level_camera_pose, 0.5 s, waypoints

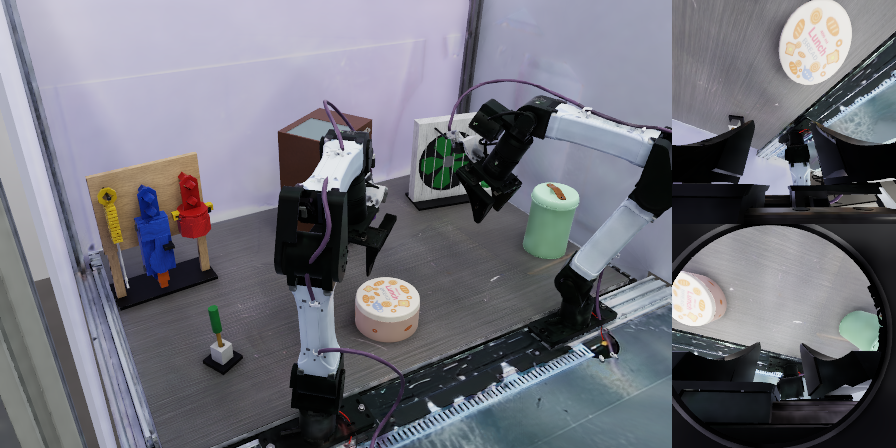R 331 649 1118, -29 91 29, 72 1 69, 67. L 24 661 943, 9 98 19, 90 1 -43, 87. Camera 853, 0 52 85, 100 0 0
R583662530471591529572501569067 L506665486509598519590501457087

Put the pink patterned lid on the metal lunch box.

done
